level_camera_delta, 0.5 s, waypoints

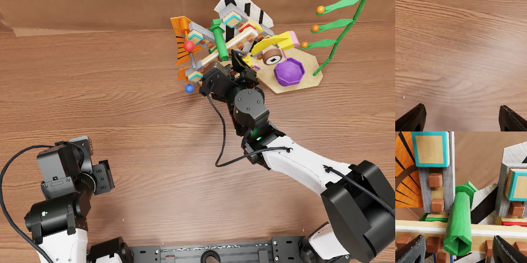R 68 629 419, -22 3 98, 68 -71 18, 56. L -258 710 156, -11 87 48, 97 0 23, 61. Camera 888, 0 94 34, 100 0 0

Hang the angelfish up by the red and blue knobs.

R506504440474501505494 L500500500500500500499
